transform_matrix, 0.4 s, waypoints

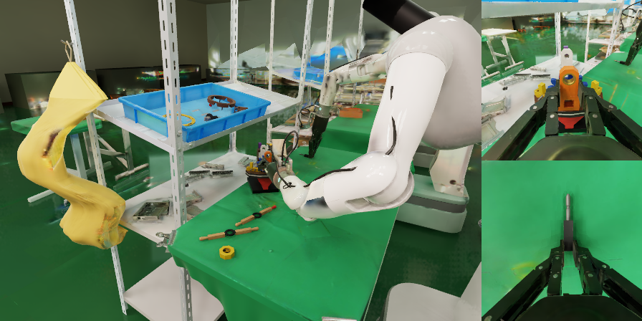R 418 -498 14, 18 -3 -98, -19 -98 0, 13. L 432 44 163, 60 -79 -10, -80 -61 -1, 26. Camera 2 988 551, 47 -81 -35, -86 -51 0
right matrix: 0.966 -0.190 0.177 0.418 -0.187 -0.982 -0.034 -0.498 0.180 0.000 -0.984 0.014; gripper: 0.013
left matrix: 0.057 -0.796 0.602 0.432 -0.085 -0.605 -0.792 0.044 0.995 -0.006 -0.102 0.163; gripper: 0.026

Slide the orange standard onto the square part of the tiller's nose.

right matrix: 0.966 -0.190 0.177 0.418 -0.187 -0.982 -0.035 -0.498 0.180 0.001 -0.984 0.014; gripper: 0.000
left matrix: 0.064 -0.801 0.595 0.438 -0.081 -0.599 -0.797 0.037 0.995 0.003 -0.103 0.163; gripper: 0.013
